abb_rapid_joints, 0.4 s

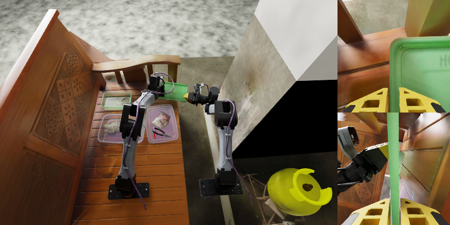R joints -4 152 91 54 -78 69, 543 -102 64, 27 96 -2, 25 -9 -96, 6. L joints -15 135 102 -7 -1 -2, 606 67 80, 74 -19 -64, -24 -97 1, 6. Camera -155 45 971, 54 -3 -84, -5 -100 0
T_ROB_R: MoveAbsJ [-3.6,151.5,91.4,54.4,-77.8,69.3], vmax, fine, tool0;
T_ROB_R: g_MoveTo 5.6;
T_ROB_L: MoveAbsJ [-15.4,135.0,102.3,-7.5,-0.6,-1.8], vmax, fine, tool0;
T_ROB_L: g_MoveTo 6.2;

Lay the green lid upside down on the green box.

T_ROB_R: MoveAbsJ [-2.6,144.8,89.3,54.4,-75.5,56.7], vmax, fine, tool0;
T_ROB_R: g_MoveTo 0.0;
T_ROB_L: MoveAbsJ [-14.6,128.7,91.4,12.1,1.1,-1.0], vmax, fine, tool0;
T_ROB_L: g_MoveTo 0.6;
